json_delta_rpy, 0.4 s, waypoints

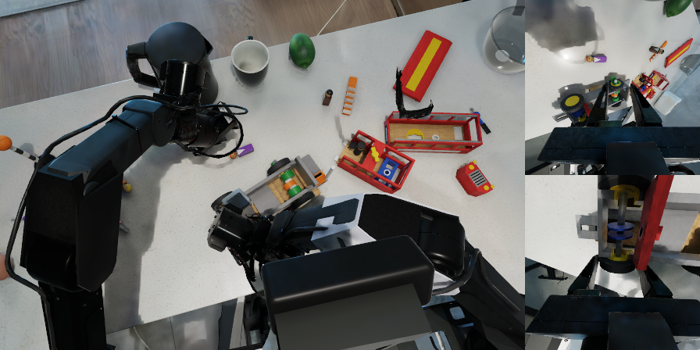R 245 70 62, 22 20 -96, 40 -91 -10, 60. L 448 69 153, 21 -46 -86, 34 -80 50, 34. Camera 169 52 816, 26 -5 -96, -18 -98 0

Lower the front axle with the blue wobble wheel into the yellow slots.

{"right": {"position": {"x": 3.3, "y": -8.7, "z": -7.8}, "rotation": {"roll": 0.6, "pitch": 0.0, "yaw": -0.5}, "grip": 0.18}, "left": {"position": {"x": 0.3, "y": -0.1, "z": 1.1}, "rotation": {"roll": 0.3, "pitch": 0.3, "yaw": 0.1}}}
